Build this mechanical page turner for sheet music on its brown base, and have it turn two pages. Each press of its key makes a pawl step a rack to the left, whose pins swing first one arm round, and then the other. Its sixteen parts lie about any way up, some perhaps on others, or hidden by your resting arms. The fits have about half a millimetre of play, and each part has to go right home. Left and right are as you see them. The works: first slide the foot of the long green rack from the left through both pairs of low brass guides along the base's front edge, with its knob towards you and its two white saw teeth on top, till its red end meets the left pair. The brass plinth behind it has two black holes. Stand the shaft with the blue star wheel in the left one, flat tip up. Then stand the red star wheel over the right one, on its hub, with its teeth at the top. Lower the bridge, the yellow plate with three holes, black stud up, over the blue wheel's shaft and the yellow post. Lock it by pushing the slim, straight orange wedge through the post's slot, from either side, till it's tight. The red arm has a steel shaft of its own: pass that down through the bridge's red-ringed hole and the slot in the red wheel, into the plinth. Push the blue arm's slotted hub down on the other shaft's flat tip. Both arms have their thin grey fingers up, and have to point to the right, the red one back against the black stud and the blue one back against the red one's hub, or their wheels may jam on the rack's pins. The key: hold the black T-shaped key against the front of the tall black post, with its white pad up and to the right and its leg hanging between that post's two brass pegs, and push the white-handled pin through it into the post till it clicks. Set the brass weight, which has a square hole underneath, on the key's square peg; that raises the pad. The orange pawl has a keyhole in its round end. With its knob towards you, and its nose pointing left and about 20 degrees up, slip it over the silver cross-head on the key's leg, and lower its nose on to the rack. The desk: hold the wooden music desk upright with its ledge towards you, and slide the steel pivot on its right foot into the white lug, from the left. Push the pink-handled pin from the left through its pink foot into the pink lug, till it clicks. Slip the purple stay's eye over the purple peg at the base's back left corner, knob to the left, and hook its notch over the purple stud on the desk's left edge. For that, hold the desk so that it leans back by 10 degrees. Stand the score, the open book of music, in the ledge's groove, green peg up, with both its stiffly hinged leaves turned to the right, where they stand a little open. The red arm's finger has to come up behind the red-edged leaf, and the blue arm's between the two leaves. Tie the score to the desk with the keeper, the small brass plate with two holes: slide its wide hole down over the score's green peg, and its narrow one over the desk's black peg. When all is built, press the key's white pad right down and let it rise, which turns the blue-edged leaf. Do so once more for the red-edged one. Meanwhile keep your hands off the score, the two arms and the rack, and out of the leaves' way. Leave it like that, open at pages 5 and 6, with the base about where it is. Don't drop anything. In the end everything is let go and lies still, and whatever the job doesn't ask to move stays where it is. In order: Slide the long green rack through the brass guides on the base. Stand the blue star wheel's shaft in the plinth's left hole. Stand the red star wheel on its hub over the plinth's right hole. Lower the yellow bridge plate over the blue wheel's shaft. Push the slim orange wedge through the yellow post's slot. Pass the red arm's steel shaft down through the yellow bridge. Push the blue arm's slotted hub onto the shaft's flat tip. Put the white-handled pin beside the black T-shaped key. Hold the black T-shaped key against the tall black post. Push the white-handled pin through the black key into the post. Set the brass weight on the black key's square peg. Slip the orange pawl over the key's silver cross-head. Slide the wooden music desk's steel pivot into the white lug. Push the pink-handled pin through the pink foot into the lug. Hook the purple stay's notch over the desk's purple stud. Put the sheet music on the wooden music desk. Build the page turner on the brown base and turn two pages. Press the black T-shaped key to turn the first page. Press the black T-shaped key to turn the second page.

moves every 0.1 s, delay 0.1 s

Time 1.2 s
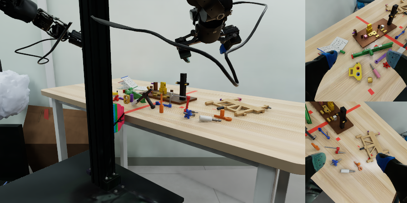C515 R540510415512558580596474504095e500458337 L451508496587541526522514403095e378460444

L484505512501500505500e497483514
L486505508501500505500
R501499501 L489503507501499503500
L491502505
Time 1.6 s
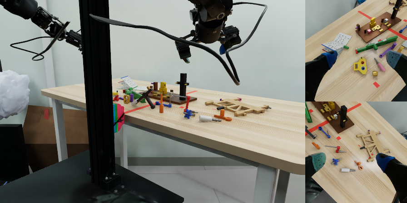C515 R540510415512559580597474505095e502456337 L446510500585545527521517404095e377456448

L492502505500501502500e500493506
L492502505501501503500e500492507
L493502505
L492502505500499502500
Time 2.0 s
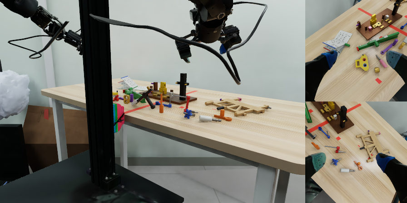C515 R540510415512559580596474505095e502456337 L443511502584548526519518404095e377454450

L494502503
L497501501
hold
hold
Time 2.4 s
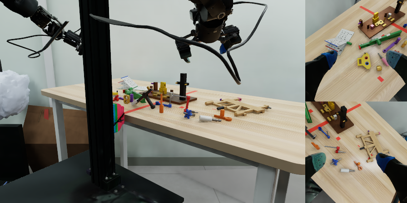C515 R540510415512559580596474505095e502456337 L442511503583548527520519404095e377454450

hold
L508512496498498504460
L517524493495496507460
L522524489494496506460
L523522490495496506471
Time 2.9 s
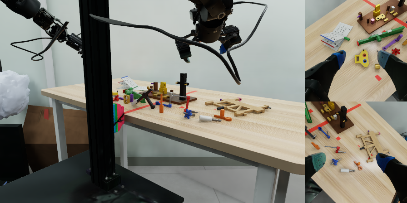C515 R540510415512559580596474505095e502456337 L444517502578556528524516404056e378455453

L524525489494496506484
L523522490495496505495
L522522490495495506500
L523525488494495506500
